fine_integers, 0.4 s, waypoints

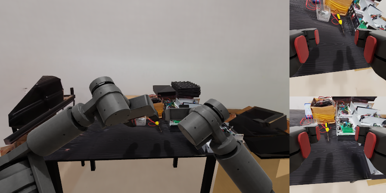R 841 -175 193, 90 0 -44, 1 -100 4, 106. L 808 3 177, 78 -25 -58, -9 -95 29, 106. Base. Camera 116 1 518, 96 1 -28, 1 -100 3
84055,-17489,19339,26475,479,16455,10600,80847,330,17681,25508,711,12403,10600,0,0,0

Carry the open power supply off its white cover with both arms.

84056,-17489,19352,26473,479,16458,10600,80855,333,17677,25507,714,12402,10600,1596,-1124,0
